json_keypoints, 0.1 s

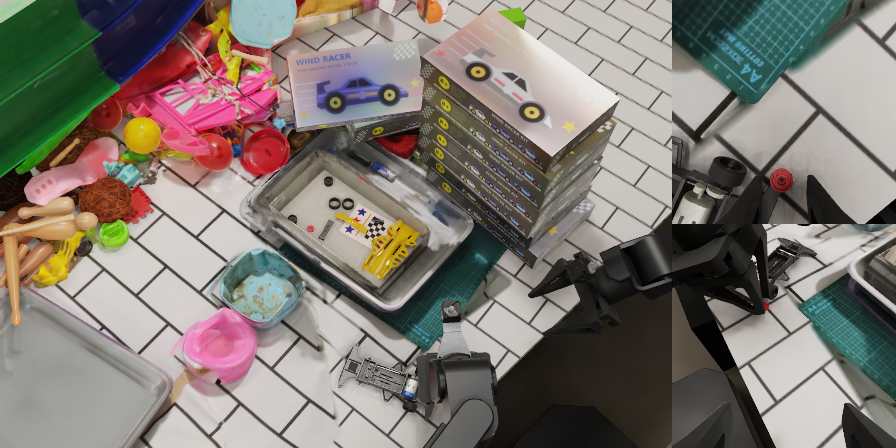R 263 -78 108, 41 71 -57, 87 -50 0, 59. L 309 68 32, 31 -26 -92, -64 -77 1, 24. Camera 122 459 1151, 38 -34 -86, -67 -74 0
{"right": {"points": [213.9, -163.4, 176.8, 228.9, -58.3, 108.3, 297.4, -97.9, 108.2]}, "left": {"points": [272.4, 99.4, 141.4, 295.1, 51.2, 31.6, 323.2, 84.9, 31.4]}}

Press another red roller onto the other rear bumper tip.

{"right": {"points": [214.0, -163.2, 176.9, 228.7, -57.8, 108.4, 298.0, -98.0, 108.4]}, "left": {"points": [275.5, 97.7, 173.7, 301.0, 48.1, 65.0, 329.6, 83.7, 65.0]}}
